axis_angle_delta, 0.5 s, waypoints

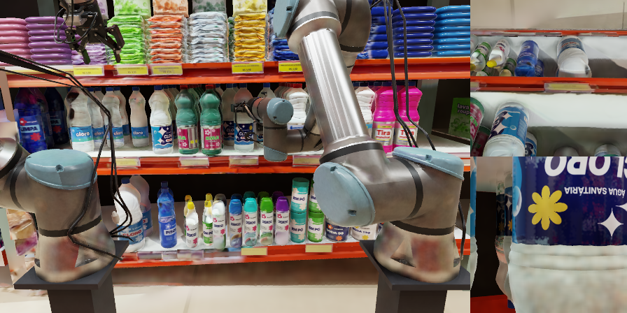R 626 -2 172, 93 38 -2, -38 93 0, 65. L 374 409 329, 50 -1 -87, -1 100 -2, 87. Camera -566 -7 270, 97 3 -24, 3 -100 -2

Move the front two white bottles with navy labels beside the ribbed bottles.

right position: -2.9 -9.4 0.6; rotation: -0.01 0.06 -1.00 20.1; gripper: 2.6
